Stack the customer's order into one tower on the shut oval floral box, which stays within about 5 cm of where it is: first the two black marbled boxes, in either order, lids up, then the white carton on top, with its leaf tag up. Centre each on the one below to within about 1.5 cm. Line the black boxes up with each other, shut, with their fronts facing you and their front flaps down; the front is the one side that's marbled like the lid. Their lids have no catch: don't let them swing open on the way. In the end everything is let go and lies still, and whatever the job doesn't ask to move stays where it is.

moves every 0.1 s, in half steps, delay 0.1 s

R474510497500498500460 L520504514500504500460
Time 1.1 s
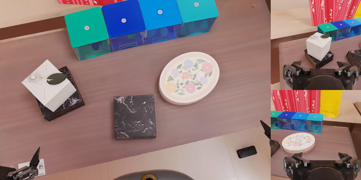C575 R592689287471560575593499536103e605643140 L426690267512560579599500484104e457654127

R447520494498498498460 L539508526500510502460
R426524490496496500465 L552510535498518504465e432492505
R424522490498494500484e525484503 L554516534499524506485e410486508
R433520493498494498494e535482506 L549520527496524504500
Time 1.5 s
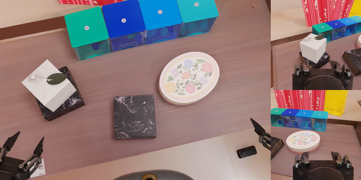C575 R581694286471561574593499538061e605643140 L435692273519561577596503473061e448655129

R430524488494492497500 L545524527496528504500
R428524490494492497500 L548524533499534506500
R453512495498494500500 L528518521498522504500
R457510497498494500500e526502517 L526518517496522504500e433492531
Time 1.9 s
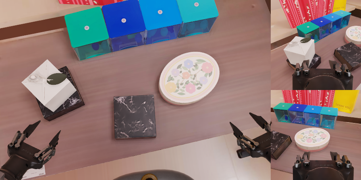C575 R569698284468564570591499542059e610642143 L444696278531563571589506456060e431654135

R451518495496494496500e533506527 L537520522497530508500e410488546
R437520491494490497500 L541522526497536508500
R439516493494490497500 L539524524497536506500
R445516496496492496500 L533522525497536508500
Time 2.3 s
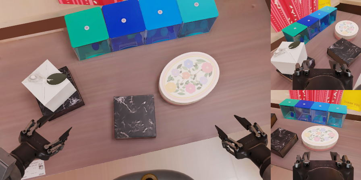C575 R559703282467568565588498547059e615645148 L452699282544566561576509436060e416653146

R447514498496492496500 L533522525497536508500
R451516495494492497500e565506563 L531520523497536508500
R453514495496490496500e614482602 L528520521497536508500e433480588
R455518491493488495500e607480615 L527520523497536508500e440480591
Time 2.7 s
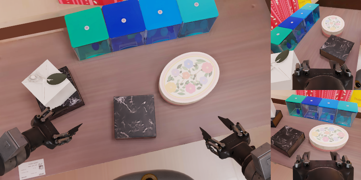C575 R549706281466571561586497551059e624647160 L460703287554570547556512418060e402651163

R455518493494490497500 L524520521497536508500
R457518495495490494500 L522520522497536510500
R459518494495490494500e549498613 L522518522497536510500
R459516494495490494500e539500614 L525516523497536508500
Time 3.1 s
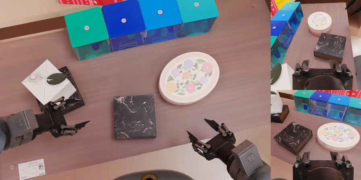C575 R540709279464575555582498557059e638646181 L466707290560574529531512406060e395650181

R462514498496492496500 L523516524497534508500
R461514496494492497500 L523516524497534508500
R464516498493492495500e509504602 L522514522497536506500
R466514500495490494500e505500602 L522514522497536506500
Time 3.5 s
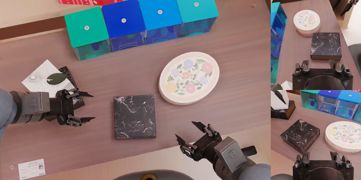C575 R532713278463579550579499561059e641647201 L471710293561578511504511401060e396652199

R466512500496490496500 L522516522497534508500e506490592
R468512500495490494500 L522516522499534508500e504480592
R466512500495492494500e487504584 L518516520497536508500
R466512502498492496500 L520518520497536508500
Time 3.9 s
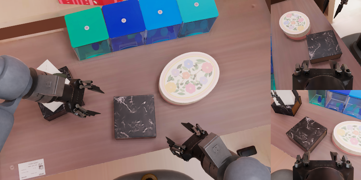C575 R526715277463582544575499566059e640648218 L476713296557582494477509403060e399652217

R466512500496492496500 L522516520497534508500e526484588
R468514498493492495500e480500577 L518516518497534508500e520470588
R470510503498492496500 L514516519497534508500
R480506504500494498500 L509510513497520506500
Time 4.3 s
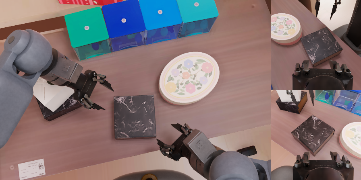C575 R519717277462584539571499570059e636649231 L481716299549584479453506412060e404648233

R486510498498496496500e489492543 L505510510499516506500e509468547
R484508500496496496500e485490550 L505510508499518506500e509464549
R482504504498494498500 L511510511498518504500
R488504503 L507508511498514504500
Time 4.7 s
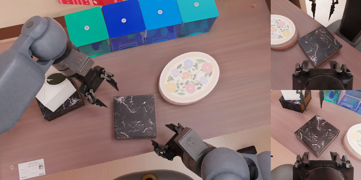C575 R516719276462585536569500572059e634649238 L483718301543586472442503418060e407643243

R490506499498498498500 L503508506498512504500e510472535
R490506499e488484542 L503508506498512502500e508468533
R490504501498498498500e489476549 L503508508498512502500
R492504503500496496500 L505510508498510504500
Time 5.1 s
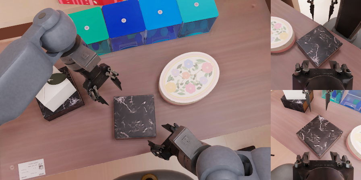C575 R514720275463586534568501573059e632648243 L484720302539586468435501424060e409639249

R494502503 L502506504500506502500
Re498486520 Le498474514
Re502484518 L496502502e493474511
R502500504 L494500503
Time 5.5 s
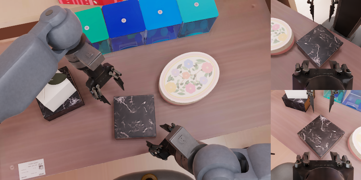C575 R512720275463587534567500574059e630647247 L485720302538586467433501426060e411637252

R502502502
hold
hold
hold
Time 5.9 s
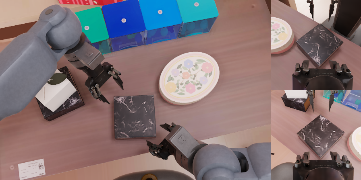C575 R513720275463587533568500574059e630646248 L485720302538586467433501426060e411636253

hold
hold
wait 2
R500522502 L502520500
R500542502500498500500 L502542500
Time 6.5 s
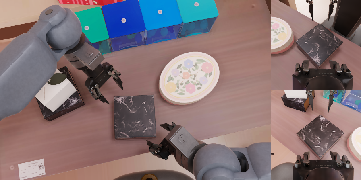C575 R513721276463586534568500574059e630646249 L485721303538587467433501426060e411636253

R500558500e492494517 L503558494
R498558500e489492525 L503560494498498502500e511496513
R493540511 L507544491e506484515
R489526513 L505526491
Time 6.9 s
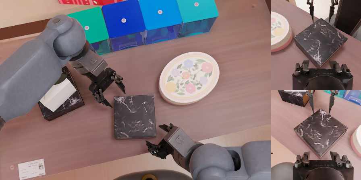C575 R513732277463587533567500574059e628645252 L486732301538587467434500425060e413637254

R486508516 L513510491
R485500514e486484534 L519504486
R486494516e486476542 L522502481e497482508
R488490519 L522500481e497476510
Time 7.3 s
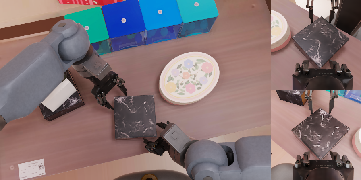C575 R511733278464587532567500574060e626645255 L488733300537587468434500424060e413636255

R488490517 L520498484
R488486515 L521494486
R488480515e493476527 L523490485
R486468516e494468533 L523478487e497478508
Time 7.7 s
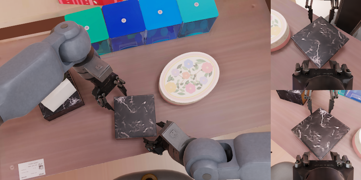C575 R511733278465588531567501574060e625642258 L488733299536588468435500424060e412632256

R484456518505498506500 L519468490e495470511
R482462516505498506500 L519476490
R483476512505500506500 L521490486498504496500
R483482512 L520498484498502496500
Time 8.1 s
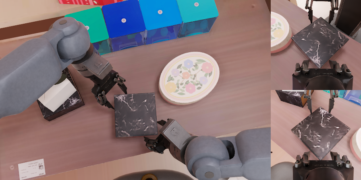C575 R511730279465588531567500575060e625639261 L488729300536588469435500424060e411629257

R483482512 L521496486497502494500
R483482512 L521496486497504494500
R483484514 L521498486498504496500
R483484514 L521498486
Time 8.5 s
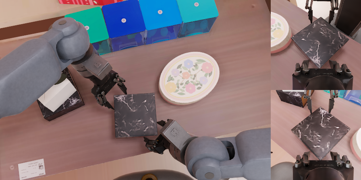C575 R511730279464588531567500575060e625639261 L488729300536588469435500424060e410629256

R483484514 L521498486
R485484514 L521498486
R485484514 L521498486
R483484514 L521498486
R483484514 L521498486
R485484514 L521498486
R485480514504496504500 L521494486498500496500
R486478516504492504500 L518490484498496496500
R488476517504486504500 L516488482497490494500
R490476519505482506500e505452526 L518488480497486494500
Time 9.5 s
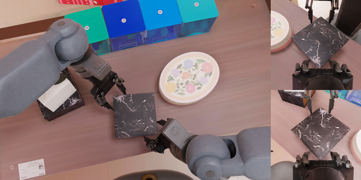C575 R511729280463588530563500578060e626636262 L487728299538588470439499421061e408628254

R492480519503476506500e505440530 L517490476499480494500e471488477
R494480523502472504500 L517490476499476494500e466488469
R492482523504468504500 L517488472499472494500
R492484523504466504500 L521490472499470494500
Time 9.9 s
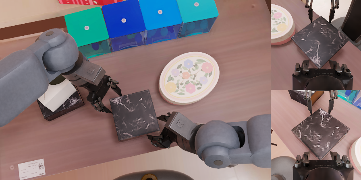C575 R513727282457588522547500588060e627626266 L485728297543588478456500410061e401626248

R492486519502466504500e493440529 L523490467499470494500
R490488521500466504500e486438536 L525488471499470494500
R486488522502464504500 L523488473499470494500
R484490520502464504500 L525488473501470494500
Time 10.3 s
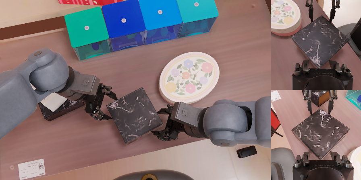C575 R514727286453588511524500597060e627616270 L484728293546588490480499402061e394626238

R481490514500464504500 L527488473501470494500e476514446
R481490512500462504500 L527488473501470494500e480516448
R479490512501462506500 L529488475501470492500
R477492511499464506500 L530486477501470494500
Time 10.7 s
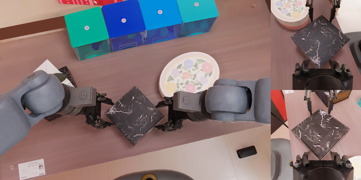C575 R515728290452588500499500600060e623610275 L483729289547588502505500400061e389628227

R477494509498464504500e459478533 L530486479501470494500
R475494507500462504500e457482533 L530486481501470494500
R474496505498462504500 L530488483503470494500
R474498503498462504500 L532488484503470494500
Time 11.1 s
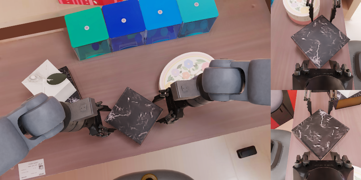C575 R514728294454588488475500597060e616606280 L483730285545588514530500404061e386629219

R472498503498462504500 L533488486503470494500
R472500501496462504500 L533488490503470494500
R472500499496464504500 L531488493505472493500
R472502497496466504500 L532488495505474493500e501508494
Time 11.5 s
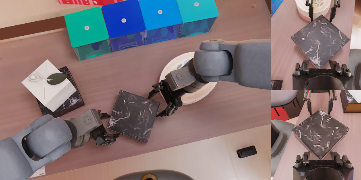C575 R512730297458588477452500588060e607606285 L484731281540588524551500414061e386632213

R473502493496470502500e462518516 L530488497503478494500e502502504
R475504491498474502500e467520512 L528486503506482495500
R477502488496482504500 L527486507506488495500
R478500484496486504500 L527488507506492495500
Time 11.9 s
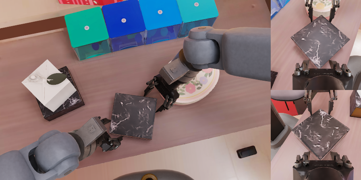C575 R511731299462588470438500579060e601608288 L486732279536588530563500423061e386633212

R478500484496488504500 L525488509506492495500e502496520
R478500482496488502500 L525488507503492494500e501490524
R478502484496488502500 L523488512506494495500
R478502484496488504500 L523490512506494495500
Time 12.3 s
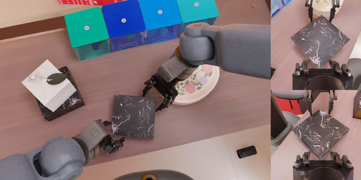C575 R510732301464588468434500575060e598609289 L486733279534588533568501427061e386633213

R482508480496490504500 L523496508503496494500
R483514476496492502500 L519502506503498494500e502494522
R490508483496494502500 L512502501e498484520
R497502490496496504500 L504498496
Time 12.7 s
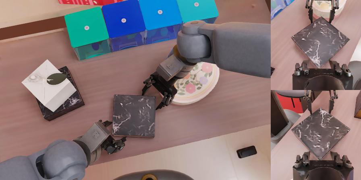C575 R510733301465588467431500573060e596610289 L487734279535587535570501429062e386632214

R504502498 L497498488
R513500507 L492500485
R515482512 L490482485
R511462513 L493464487e488466497
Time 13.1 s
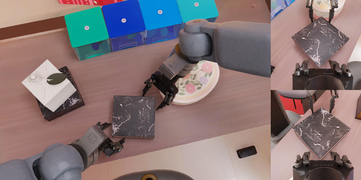C575 R512733302464587465430500572059e597609289 L485733276535587535570500429060e385628213

R503436506 L502436496e486458500
R498422500e533472490 L502422502
R496448496e525488491 L506448501
R494482497 L506480503
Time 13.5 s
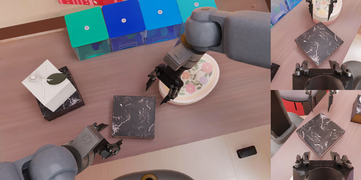C575 R513720304464587466431500572059e601605288 L485721276536586535570500429060e382622212

R497500492
R499500494
R498500496
R498500496
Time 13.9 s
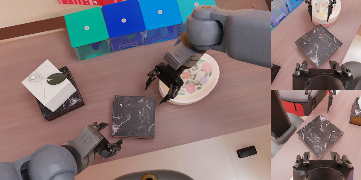C575 R513720303464587465430500572059e603604287 L485721276536586535570500428060e382622212

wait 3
R499494492500510500500 L499494506500510502500
R498488486500522498500 L500488514500522502500
R500486478500532500500 L497488525500530502500
R497488474500536500500 L493494529500536504500
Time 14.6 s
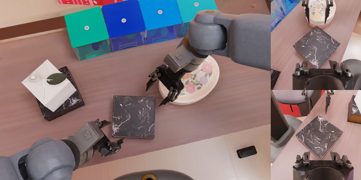C575 R512719302460587471442500581059e608604285 L486719277540587529559500419060e382619214

R500492468498536500500 L493498531500538504500e505470544
R496492466498536500500e555516466 L493500531500536504500e507468549
R496496466498538500500e554524464 L492500533503536506500
R494496464498538502500 L492500533503538506500
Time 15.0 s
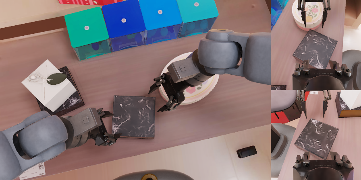C575 R513719297455588483467501594059e618605279 L486718282545587518534502406060e384615222

R496496466500536502500 L493500531500538504500
R496496466500536500500 L492502533500536504500
R496496464498538500500 L491502531500536504500
R496496464498538500500 L491502531500538504500
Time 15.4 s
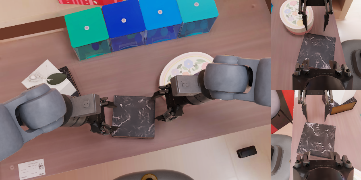C575 R512718292452588497495500600059e625610273 L487717287547588505506502400060e387612232

R498498466498536500500 L491504531500538504500
R496498466498536500500e512514485 L492504533501536506500
R499500468498538500500e507510491 L491504531501536506500
R500502466500536500500 L491504531500538504500
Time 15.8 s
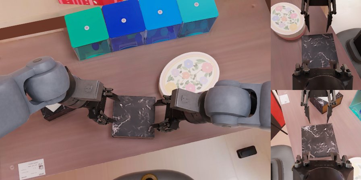C575 R512718287453588511523501597059e629615268 L487717292544589492477502403060e394610243

R502502466500536500500 L489506531500536504500
R498502464498538500500 L490506533500536504500
R497500468498538500500e483522508 L491506531500538504500
R494502466498536500500e474518517 L491506531501536506500
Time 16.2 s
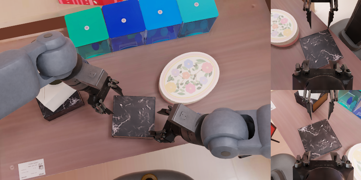C575 R512719282458588523550501587059e629621267 L487718297539590480451502413060e401609253

R500502480500520498500 L490506521500520504500e522512522
R500504478498516500500 L492506519502516504500e518514516
R502504486500522500500 L491508513500520502500
R498504478498520500500e477520513 L498504516500522502500
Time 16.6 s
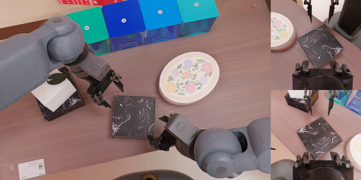C575 R512719279463588530563500577059e625624269 L486719300533591474437501423060e407610259

R496502484498514500500e479510514 L494504515500514502500
R501504490500512498500 L493506513500512502500
R501508492500514498500 L493510511500512502500
R498510486500514500500 L495512509500512502500
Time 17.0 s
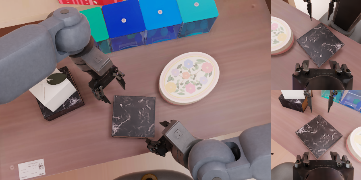C575 R512720276467588533571500570059e622628270 L487719303530591472429502430060e411611262

R499508490500512500500 L493512507498512504500
R501504492 L492508503498506502500
L494504503
L494504499
